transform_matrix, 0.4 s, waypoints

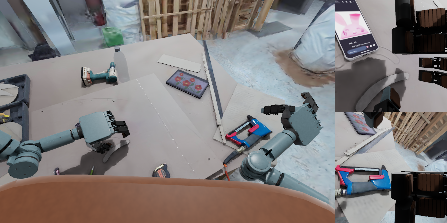R 464 -444 207, 63 23 -74, -26 96 8, 145, tips -79 -43 124, -125 -204 92, -100 -217 86, -14 -82 61, 5 -92 53. L 381 215 67, 12 8 -99, 78 -63 4, 58, tips -75 72 109, -82 140 115, -59 152 113, -12 82 61, 8 92 53. Base. Camera 60 -2 688, 61 -1 -79, 3 -100 3
right matrix: -0.732 -0.259 0.631 0.464 -0.143 0.963 0.229 -0.444 -0.667 0.078 -0.741 0.207; gripper: 0.145; thumb: -0.079 -0.043 0.124; index: -0.125 -0.204 0.092; middle: -0.100 -0.217 0.086; ring: -0.014 -0.082 0.061; little: 0.005 -0.092 0.053
left matrix: 0.617 0.778 0.118 0.381 0.775 -0.627 0.083 0.215 0.139 0.040 -0.990 0.067; gripper: 0.058; thumb: -0.075 0.072 0.109; index: -0.082 0.140 0.115; middle: -0.059 0.152 0.113; ring: -0.012 0.082 0.061; little: 0.008 0.092 0.053
base: 0.000 0.000 0.000

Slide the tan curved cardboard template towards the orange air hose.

right matrix: -0.733 -0.259 0.630 0.464 -0.143 0.963 0.229 -0.444 -0.665 0.077 -0.742 0.206; index: -0.125 -0.204 0.091; middle: -0.101 -0.217 0.086; ring: -0.014 -0.082 0.062
left matrix: 0.580 0.807 0.108 0.383 0.802 -0.589 0.098 0.262 0.142 0.030 -0.989 0.025; gripper: 0.060; index: -0.082 0.139 0.115; middle: -0.059 0.151 0.113; little: 0.008 0.091 0.053
base: 0.000 0.000 0.001
